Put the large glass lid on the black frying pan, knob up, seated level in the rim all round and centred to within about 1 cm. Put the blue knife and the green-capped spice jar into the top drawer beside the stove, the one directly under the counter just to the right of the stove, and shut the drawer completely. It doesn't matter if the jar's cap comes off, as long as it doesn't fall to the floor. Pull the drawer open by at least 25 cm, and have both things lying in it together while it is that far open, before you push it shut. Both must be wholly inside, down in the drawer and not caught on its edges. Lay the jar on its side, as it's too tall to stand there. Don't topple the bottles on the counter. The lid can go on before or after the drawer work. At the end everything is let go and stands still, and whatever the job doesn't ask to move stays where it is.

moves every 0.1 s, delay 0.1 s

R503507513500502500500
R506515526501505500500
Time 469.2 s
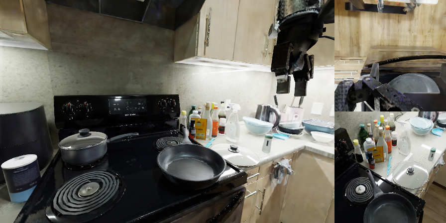C511 R574508329498599485412491454088e636443237

R509521538502507499500
R509518532501506499500
R510519534501506498500
R510519537502506498500
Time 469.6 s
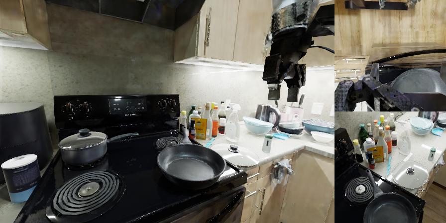C511 R576513337497599485410491458088e634442241

R511520543503507498500
R509515534502506499500
R509515536502507499500
R509515539502507499500
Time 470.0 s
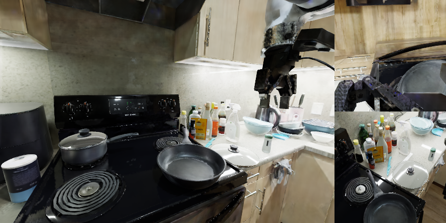C511 R579519346497599487407492463088e631440247

R510517545502508498500
R508512536501506498500
R508514538501507498500
R508515541502507498500
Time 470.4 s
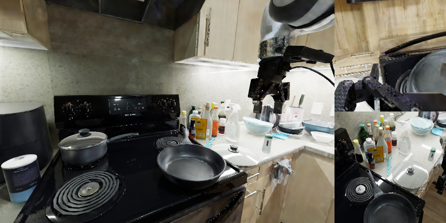C511 R581525355496599488405493468088e628439254

R510517547503508498500
R509512537502506498500
R509514538501507498500
R509515541502507498500
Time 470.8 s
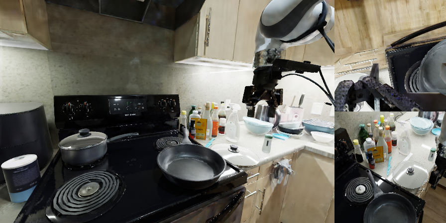C511 R583530365496599490404494474088e625439262

R510517547502508498500
R509513538502506498500
R509515539502507498500
R509516542502507498500
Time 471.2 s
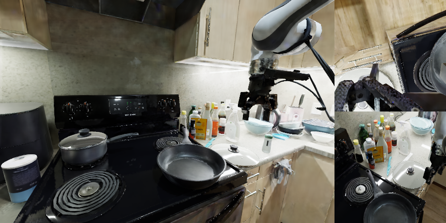C511 R586536375496600491402495480088e622439270

R511518547502508498500
R509513538501506498500
R509515540501507498500
R509516543502507498500
